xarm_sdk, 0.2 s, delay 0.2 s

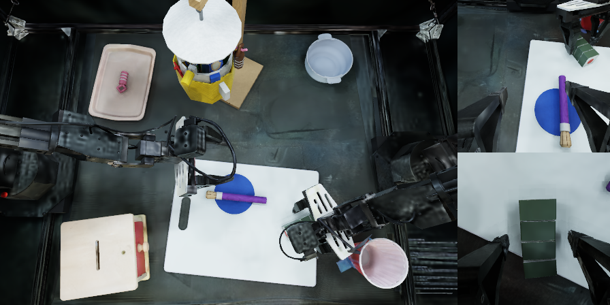R -127 -185 38, -13 31 -94, 91 41 0, 67. L 9 -3 141, 1 -89 -46, -100 -5 7, 67. Camera -117 2 721, 24 -2 -97, -1 -100 1
right.set_servo_cartesian([-127.3, -184.8, 37.5, 179.9, -19.5, 114.0])
right.set_gripper_position(850)
left.set_servo_cartesian([9.0, -3.2, 140.8, 171.6, -62.0, -79.8])
left.set_gripper_position(850)

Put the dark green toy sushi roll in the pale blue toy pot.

right.set_servo_cartesian([-128.3, -183.6, 28.6, 180.1, -19.4, 113.8])
left.set_servo_cartesian([9.0, -3.3, 140.9, 171.6, -62.0, -79.8])
